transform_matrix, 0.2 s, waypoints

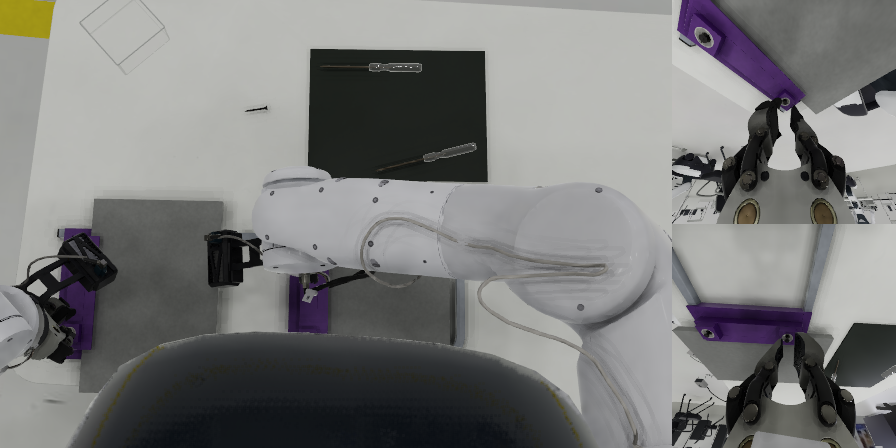R 322 51 58, 0 0 -100, 99 17 0, 14. L 184 358 72, 0 -1 -100, -64 -77 1, 11. Camera 183 0 1062, 18 2 -98, 10 -100 0
right matrix: -0.166 0.986 0.004 0.322 0.986 0.166 0.002 0.051 0.001 0.005 -1.000 0.058; gripper: 0.014
left matrix: 0.770 -0.638 -0.001 0.184 -0.638 -0.770 -0.008 0.358 0.004 0.007 -1.000 0.072; gripper: 0.011

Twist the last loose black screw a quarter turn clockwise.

right matrix: -0.174 0.985 0.004 0.321 0.985 0.174 0.002 0.050 0.001 0.004 -1.000 0.056; gripper: 0.002
left matrix: 0.770 -0.638 -0.002 0.184 -0.638 -0.770 -0.008 0.358 0.004 0.008 -1.000 0.072
